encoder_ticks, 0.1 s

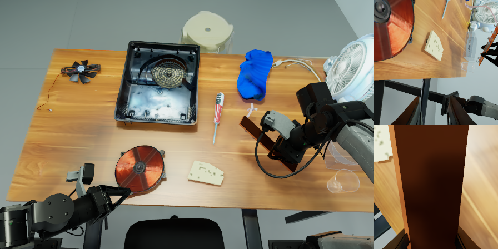R joints 11 85 69 -68 -17 -42, 261 -297 141, 5 31 -95, 82 -56 -14, 37. L joints -70 56 23 5 -10 -90, 136 108 140, 46 -76 -46, 16 -45 88, 25. Camera -1 -29 818, 45 -3 -89, 1 -100 4
2176,3013,2838,1277,1851,1567,37,1248,2681,2305,2104,1930,1027,25

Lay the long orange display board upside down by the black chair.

2219,3043,2779,1312,1977,1646,0,1197,2658,2258,2032,1802,873,26
